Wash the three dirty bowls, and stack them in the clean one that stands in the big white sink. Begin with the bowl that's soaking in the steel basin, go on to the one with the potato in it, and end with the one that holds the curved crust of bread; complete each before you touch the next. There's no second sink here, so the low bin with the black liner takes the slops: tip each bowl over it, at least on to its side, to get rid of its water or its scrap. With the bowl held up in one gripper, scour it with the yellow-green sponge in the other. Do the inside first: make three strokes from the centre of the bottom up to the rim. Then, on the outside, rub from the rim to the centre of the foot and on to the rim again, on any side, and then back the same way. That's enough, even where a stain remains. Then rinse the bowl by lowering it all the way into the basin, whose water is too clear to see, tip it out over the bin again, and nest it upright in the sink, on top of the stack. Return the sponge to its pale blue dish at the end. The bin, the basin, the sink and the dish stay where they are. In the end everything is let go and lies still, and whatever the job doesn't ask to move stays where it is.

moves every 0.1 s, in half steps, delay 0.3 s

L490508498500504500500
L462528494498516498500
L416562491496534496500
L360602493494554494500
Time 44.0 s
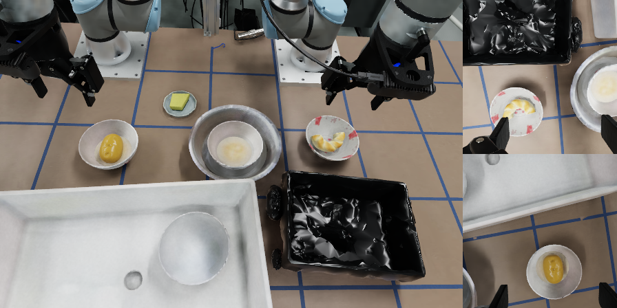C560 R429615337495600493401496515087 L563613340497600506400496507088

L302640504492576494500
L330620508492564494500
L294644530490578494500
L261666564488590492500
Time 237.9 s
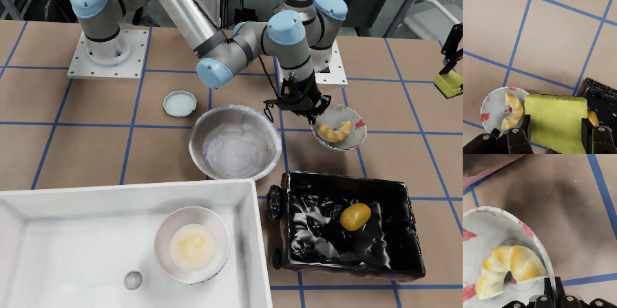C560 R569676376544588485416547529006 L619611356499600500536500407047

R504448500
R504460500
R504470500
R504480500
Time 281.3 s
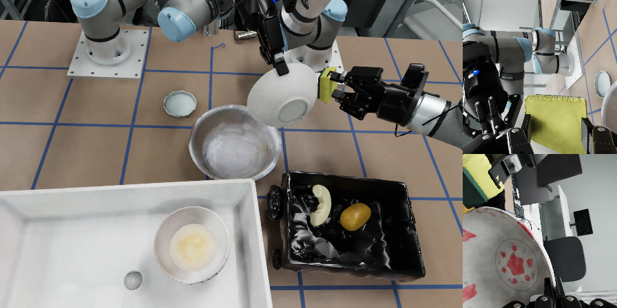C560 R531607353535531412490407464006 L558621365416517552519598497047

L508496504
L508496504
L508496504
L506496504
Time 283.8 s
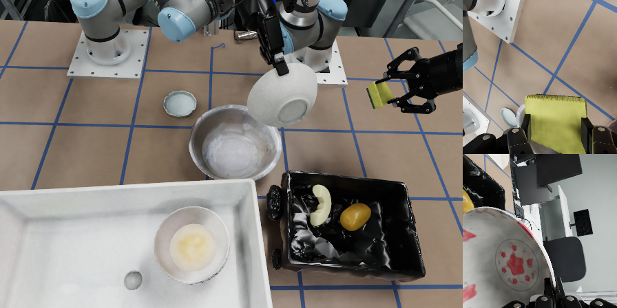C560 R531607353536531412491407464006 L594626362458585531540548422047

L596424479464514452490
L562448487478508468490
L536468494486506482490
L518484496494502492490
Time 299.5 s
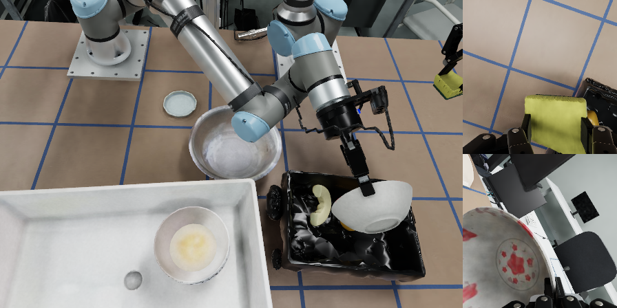C560 R572629300532529410459418459006 L619611356499600500536500407047

R504498506486492508494
R504498506486492508494
R504498506486492508494
R502500504490494506494
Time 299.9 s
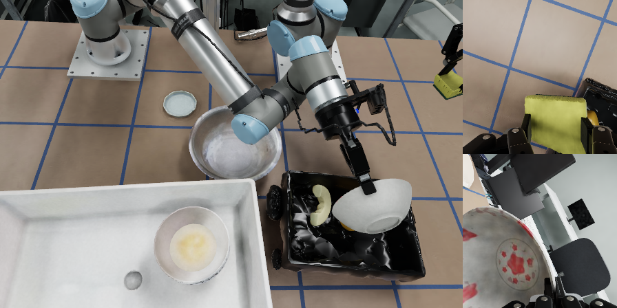C560 R573628300534525410463415462006 L619611356499600500536500407047

R502500502492496504494
hold
hold
hold
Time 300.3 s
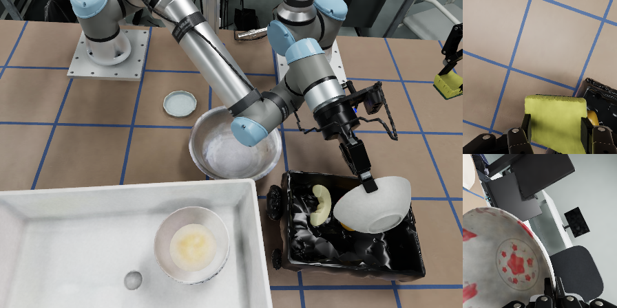C560 R573628301537521409467412466006 L619611356499600500536500407047

hold
hold
hold
hold
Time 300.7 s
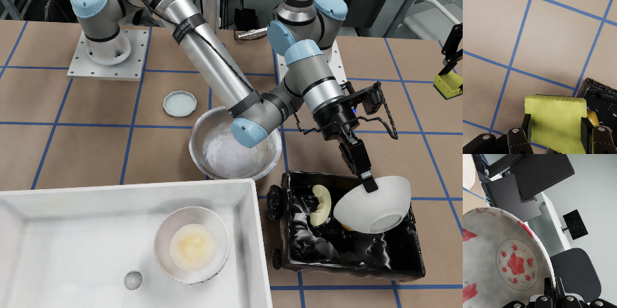C560 R574628301537520409468411467006 L619611356499600500536500407047

hold
R496498496502500498494
R488496486508502496494
R474490470518504492494
R458484454528506488494
R435476439540510484494
R413474429550514478494
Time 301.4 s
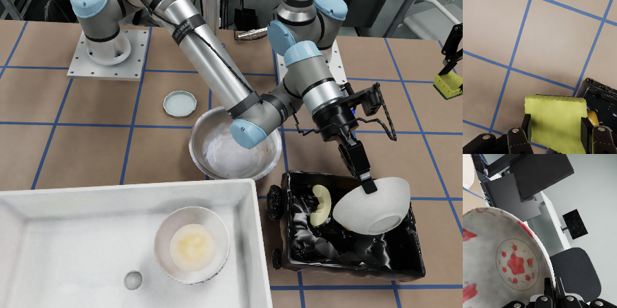C560 R573628300537521409467412466006 L619611356499600500536500407047

R391472425560520473494
R369472429568526469494
R349472439574532465494
R334472456578540461494
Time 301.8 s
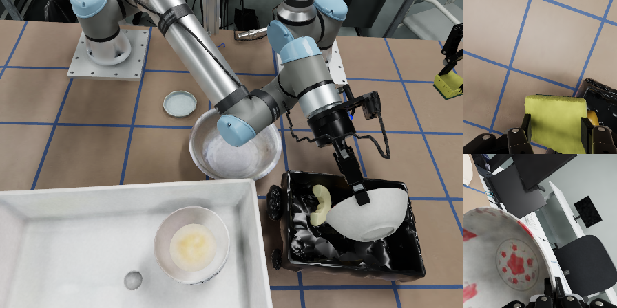C560 R566626293535532412460420455006 L619611356499600500536500407047

R322474474580544459494
R318474494582550459494
R318476514580552461494
R326476530576554463494
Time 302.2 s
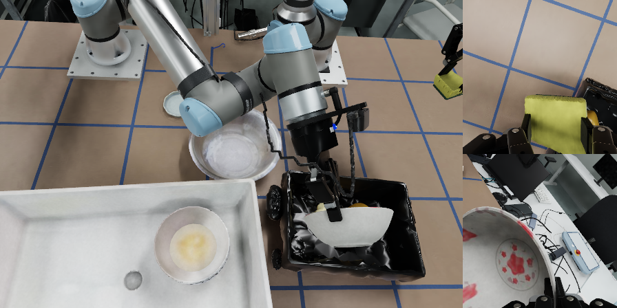C560 R549623285531552421444443440006 L619611356499600500536500407047

R340478542568552467494
R362478547560548471494
R388482547548540476494
R418484539536530482494
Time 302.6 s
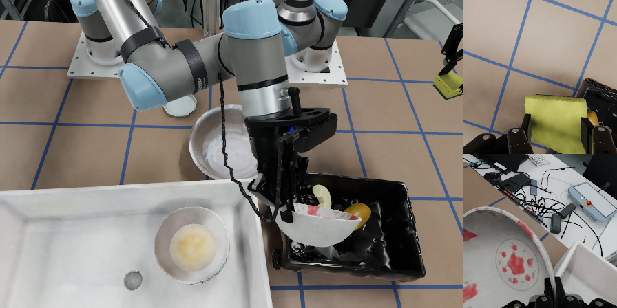C560 R528621285526572435424474440006 L619611356499600500536500407047

R448490529522520488494
R470492518514512494494
R484494512506506498494
R492496508
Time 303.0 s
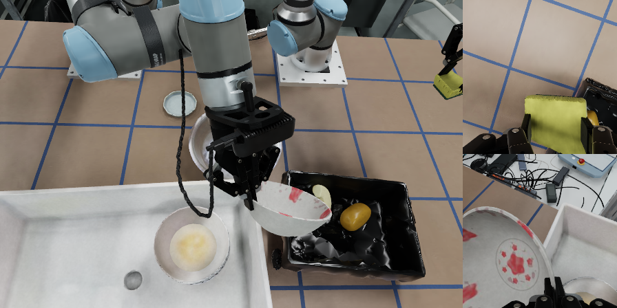C560 R513619290524582448413494451006 L619611356499600500536500407047

R496496506
R498496504
R498498504
hold
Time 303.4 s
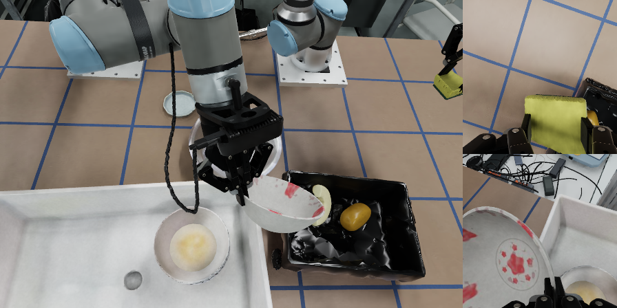C560 R511618291523583450411497454006 L619611356499600500536500407047

hold
R482518494510504496494
R434566481532514488494
R372622467564530473494
R310666462592546457494
R336640470580542461494
R314634478588552451494
R320610486585556447494
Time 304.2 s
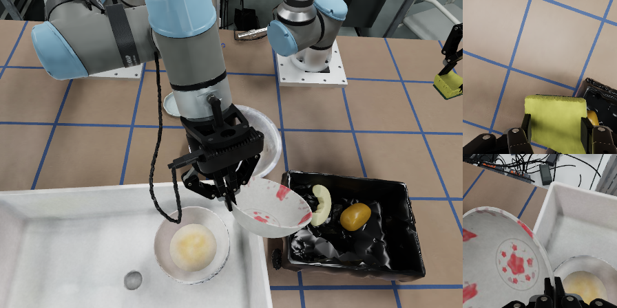C560 R503625289524588459409506459006 L619611356499600500536500407047

R342586490574552451494
R386558493554540463494
R430532497534526478494
R464516498518514488494
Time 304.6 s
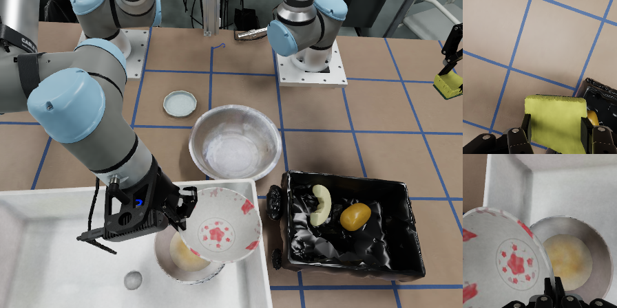C560 R481642286536592486407534486006 L619611356499600500536500407047

R484508498510508494494
R494504498504504496494
hold
hold
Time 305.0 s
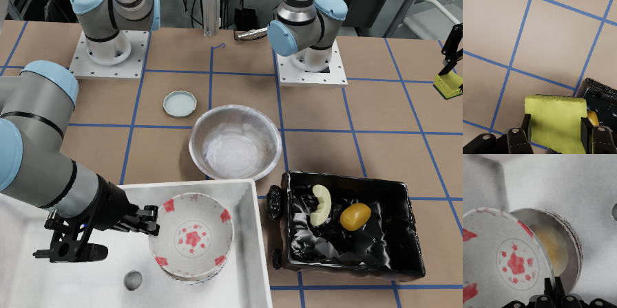C560 R470648286546589497411546506006 L619611356499600500536500407047

hold
hold
hold
hold
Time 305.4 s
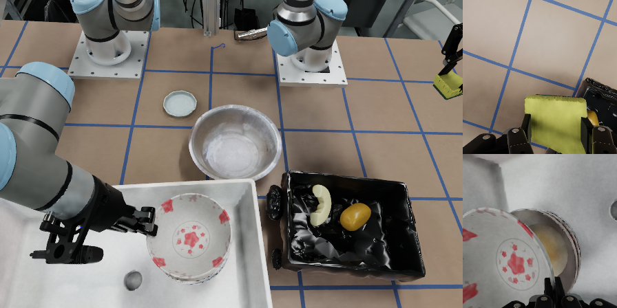C560 R469648285547588497412547507006 L619611356499600500536500407047

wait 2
R500512500
R500524500
R500534500
R500534500
R500538500
R500540500
R500542500
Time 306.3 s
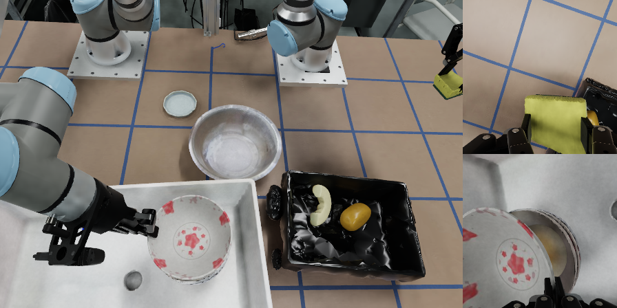C560 R470650285547588497412547507006 L619611356499600500536500407047

R500542500
R500538500
R500534500
R500526500
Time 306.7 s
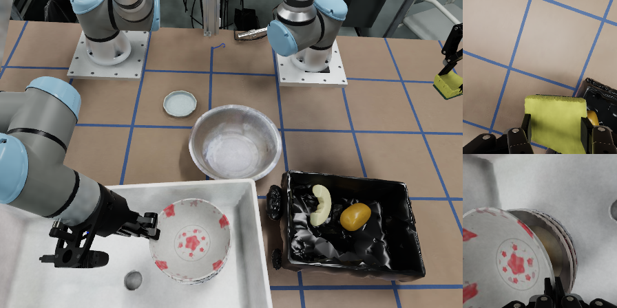C560 R470655285547588497412547507006 L619611356499600500536500407047

R500518500
R500512500500500500522
R500506500500500500522
R500502500500500500522
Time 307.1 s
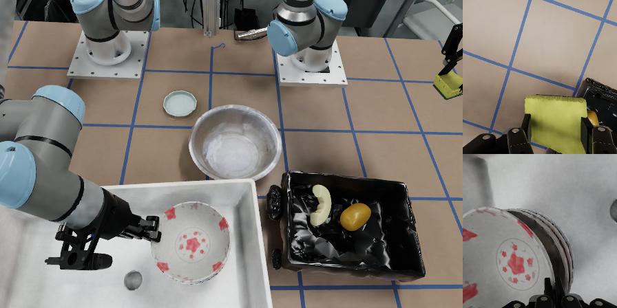C560 R470659285547588497412547507006 L619611356499600500536500407047

R500500500500500500522
R500500500500500500510
hold
hold
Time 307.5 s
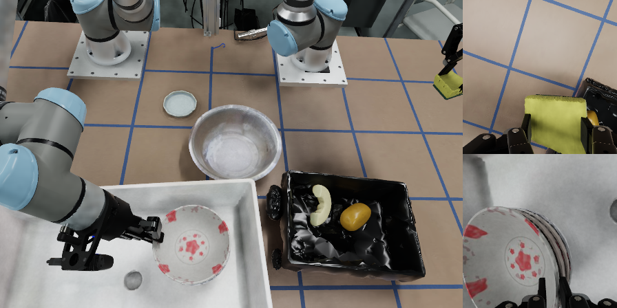C560 R470660285547588497412547507023 L619611356499600500536500407047

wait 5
R494490500
R488478500
R488478500
R484468500500500500528
R482460500500500500528
R480456500500500500528
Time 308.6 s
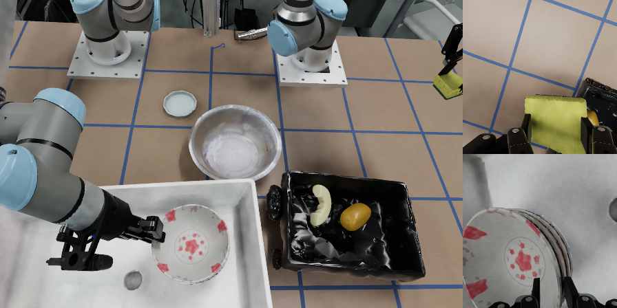C560 R469660285547588498412547508027 L619611356499600500536500407047

R478452500500500500528
R484460500498500500513
R488470498
R494480498
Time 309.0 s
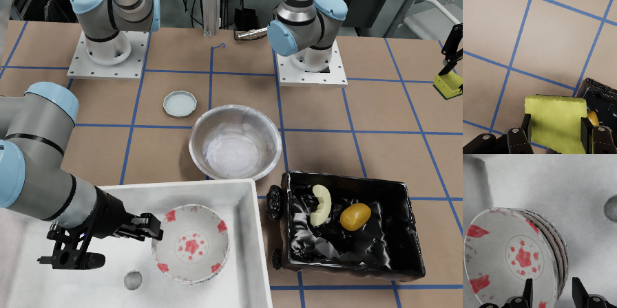C560 R467657286547588498412547508049 L619611356499600500536500407047

R498486498
R498490498
R500490498
R500490498
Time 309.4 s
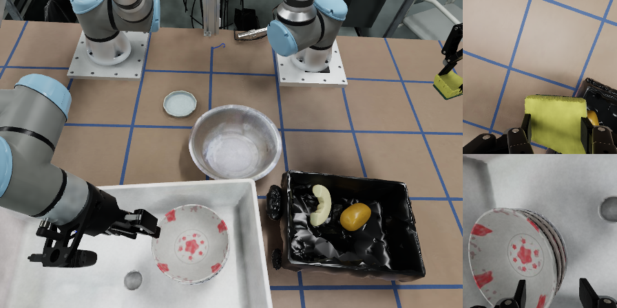C560 R465654286547588498412547508055 L619611356499600500536500407047

R500492498
R500492500
R500492500
R500492500
R500492500
R500494500
R500494500
R500496500
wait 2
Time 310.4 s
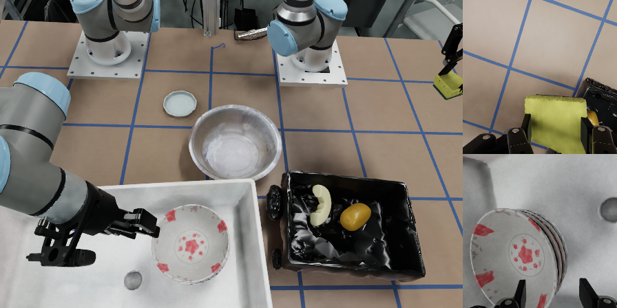C560 R465653286547588497412547508055 L619611356499600500536500407047

R484484498
R446444499
R392390505
R344336516
R316302534
R352338531
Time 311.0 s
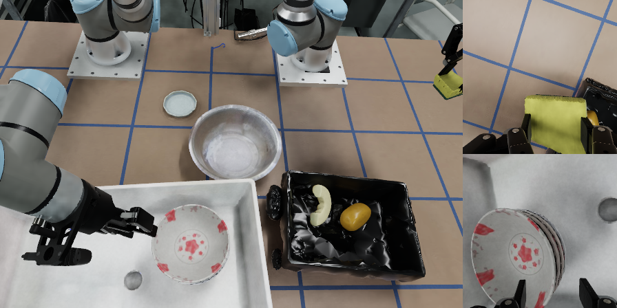C560 R463651286547588497412547508055 L619611356499600500536500407047

R362346541
R394378539
R426414531
R454446520
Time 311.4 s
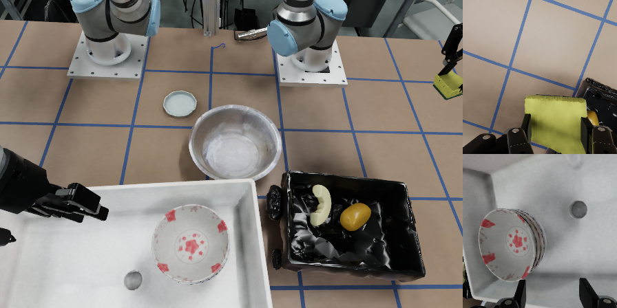C560 R442628289547588497412547508055 L619611356499600500536500407047

R474470510
R488486504
R494492502
R496496500
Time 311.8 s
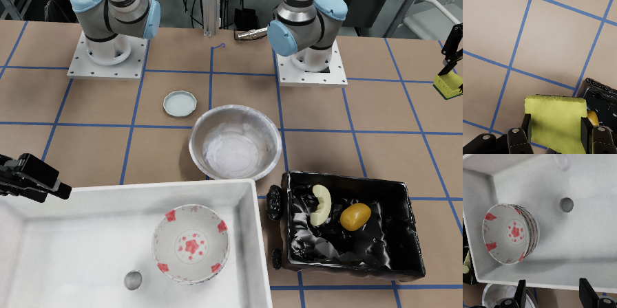C560 R434619292547588497412547508055 L619611356499600500536500407047

hold
hold
hold
L494502496500502500490
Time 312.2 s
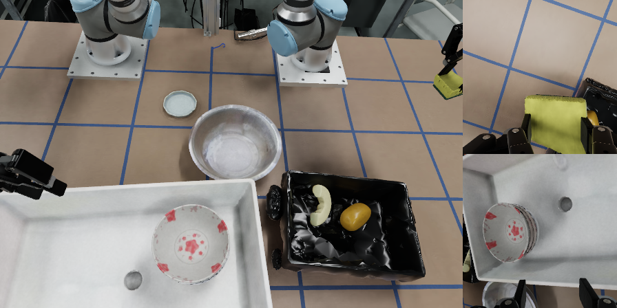C560 R433618292547588497412547508055 L619611356499600500536500407047

L476512484500506500490
L444526469500512502490
L404546451502518504490
L359566435504526504490
L311586426504532506490
L265604426506540506490
L307584446506532506490
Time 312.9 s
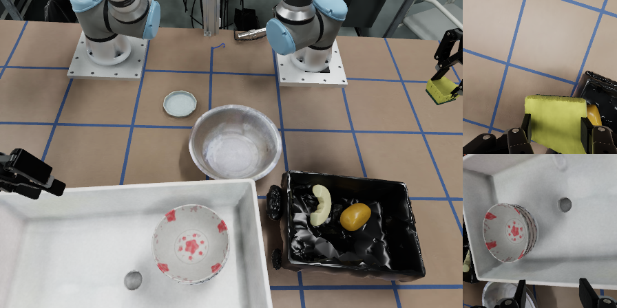C560 R432617292547588497412547508055 L613614353499600500532501405047

L276596458506536506490
L242608477508540506490
L288588488506532504490
L248602508508538504490
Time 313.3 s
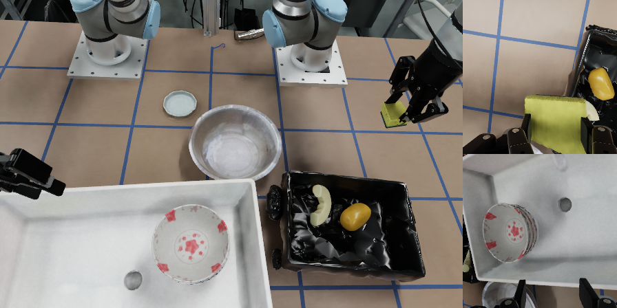C560 R432617292547588497412547508055 L590624344497600503518503402047

L312576514506528504490
L268594536508536504490
L229612569510542502490
L275594564508536502490
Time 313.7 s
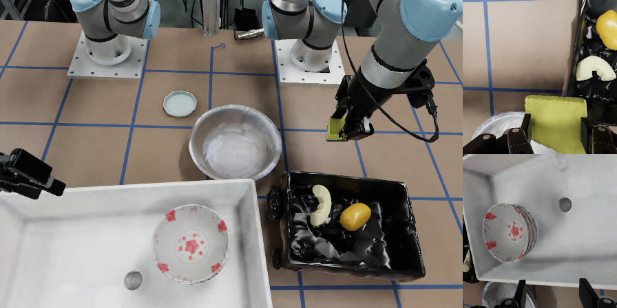C560 R432617292547588497412547508055 L562635342496600506503506400047

L245608598510540500490
L315580580508530500490
L287594614508534500490
L271606650510540498490
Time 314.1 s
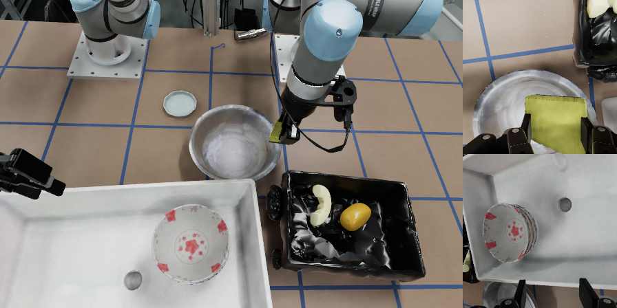C560 R432617292547588497412547508055 L534647347496599510488510401047

L313588630508532498490
L306596662508536498490
L312598684508536496490
L355578649506530498490
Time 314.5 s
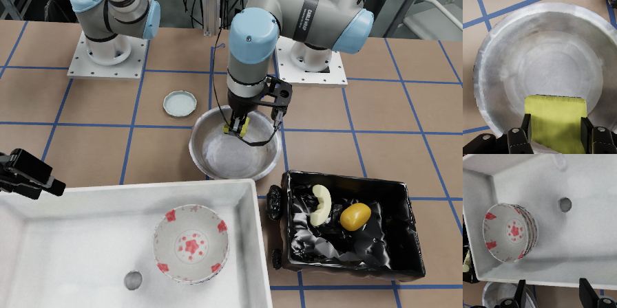C560 R432617292547588497412547508055 L508658360498599514474513404047

L360582667506530496490
L376578669506530496490
L388576671506528496490
L406568657506526496490
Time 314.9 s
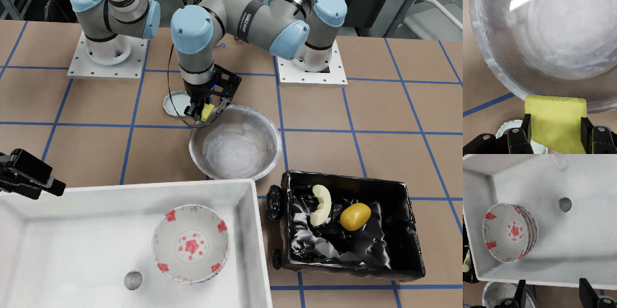C560 R432617292547588497412547508055 L486669379501598517460516410047

L431552625504520498490
L457536582502512498490
L476522550502508498490
L488512526
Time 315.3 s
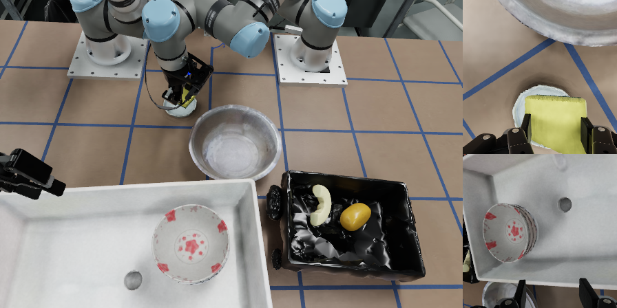C560 R432617292547588497412547508055 L472678398505598519450519415047

L494506514
L498504506
L498502504
hold
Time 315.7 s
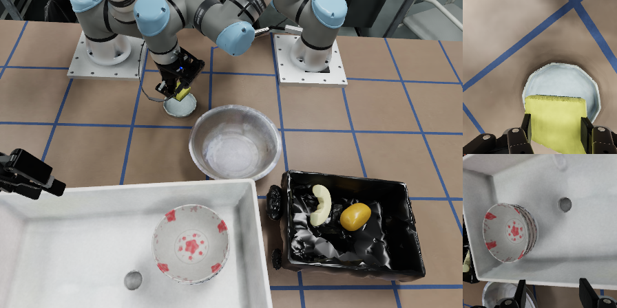C560 R432617292547588497412547508055 L468681406506598520447520418047

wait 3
L500512500
L500524500
L500536500
L500544502
L500548502
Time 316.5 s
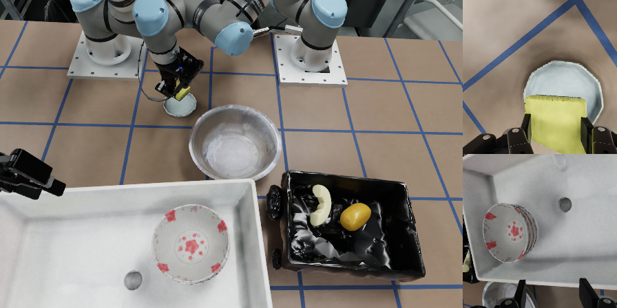C560 R432617292547588497412547508055 L468681407507598520447520418047

L500550502
L500540502
L500540502
L502538502
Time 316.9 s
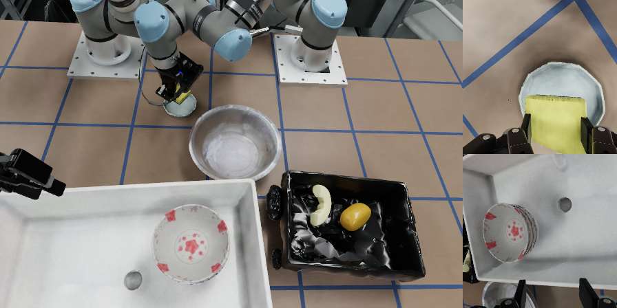C560 R432617292547588497412547508055 L467686407507598520447520418047

L502534500
L502530500
L502528500
L502522500
